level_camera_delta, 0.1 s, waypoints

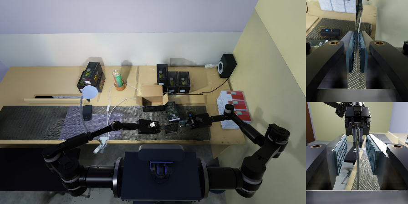R 185 1077 486, -99 -3 -17, -17 0 99, 27. L 68 1102 469, 89 44 15, 16 0 -99, 6. Camera 1300, -1 85 53, 100 2 0

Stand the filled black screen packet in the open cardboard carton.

R513502514497507501501 L499500505510506504498
